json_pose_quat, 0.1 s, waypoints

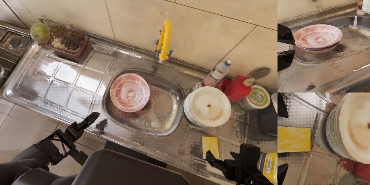R 254 -347 75, 42 13 -90, 29 -96 -1, 95. L 212 248 79, 78 -25 -58, -50 32 -80, 13. Camera 168 12 822, 29 11 -95, 34 -94 0
{"right": {"position": [0.254, -0.347, 0.075], "rotation": [0.036, -0.963, -0.143, -0.226], "gripper": 0.095}, "left": {"position": [0.212, 0.248, 0.079], "rotation": [0.298, -0.467, 0.757, -0.348], "gripper": 0.013}}

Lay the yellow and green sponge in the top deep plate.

{"right": {"position": [0.252, -0.345, 0.055], "rotation": [0.034, -0.965, -0.138, -0.221]}, "left": {"rotation": [0.298, -0.468, 0.756, -0.347], "gripper": 0.014}}
